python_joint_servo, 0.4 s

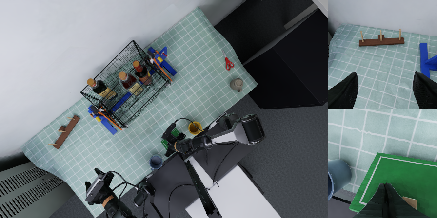R joints 70 90 -55 -5 40 64, 118 26 102, 11 30 -95, 20 -94 -27, 0. L joints 12 42 -47 3 42 -4, 239 357 300, 79 25 -56, 27 -96 -5, 58. Camera 252 -44 1085, 3 -2 -100, -63 -78 0
right.servo_j([1.222, 1.563, -0.963, -0.091, 0.705, 1.119])
right.gripper.move(0.000)
left.servo_j([0.202, 0.740, -0.821, 0.056, 0.738, -0.067])
left.gripper.move(0.058)

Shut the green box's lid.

right.servo_j([1.356, 1.584, -0.827, -0.196, 0.543, 1.344])
left.gripper.move(0.060)
